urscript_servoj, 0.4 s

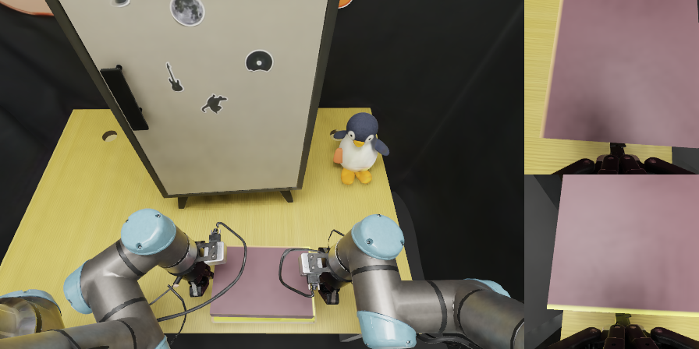R joints 91 -92 155 -152 -80 89, 258 -131 125, -1 18 -98, 100 5 0, 0. L joints 37 -87 155 -166 -96 -147, 271 137 128, 1 -18 -98, -100 -6 0, 0. Camera 79 -6 902, 53 2 -85, 1 -100 -1
servoj([1.5947, -1.6004, 2.6975, -2.6566, -1.3877, 1.5462]) # right
rq_move(254) # right
servoj([0.6414, -1.5259, 2.6993, -2.8941, -1.6685, -2.5637]) # left
rq_move(254) # left

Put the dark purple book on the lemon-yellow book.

servoj([1.5864, -1.5996, 2.7054, -2.6654, -1.3789, 1.5339]) # right
rq_move(255) # right
servoj([0.6240, -1.5137, 2.6977, -2.9156, -1.6706, -2.5860]) # left
rq_move(255) # left
